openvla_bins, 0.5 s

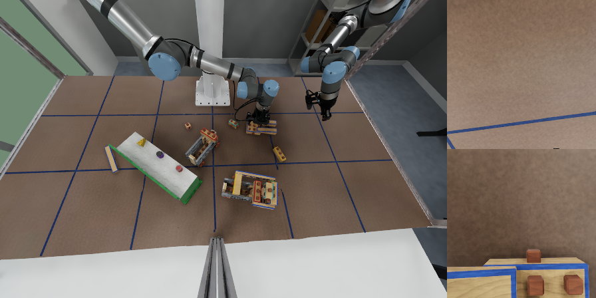R 212 -165 927, -5 42 91, -99 -14 1, 78. L 598 -194 813, 44 43 79, 13 -90 42, 42. Camera 809, 5 -42 -91

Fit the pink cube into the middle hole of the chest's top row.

124 116 103 129 120 107 109 128 128 128 128 128 128 124
